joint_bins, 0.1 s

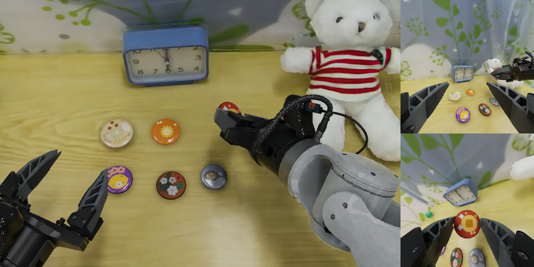R joints -86 -40 62 -118 92 17 -25, 460 -103 106, 73 49 -48, 14 -80 -59, 50. L joints 131 -73 -91 -130 -21 5 -18, 362 121 151, 88 -46 -10, -44 -88 17, 79. Camera 95 -46 792, 44 -1 -90, -2 -100 0

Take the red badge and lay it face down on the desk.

122 128 133 130 137 125 141 144 124 129 129 131 123 128 123 255
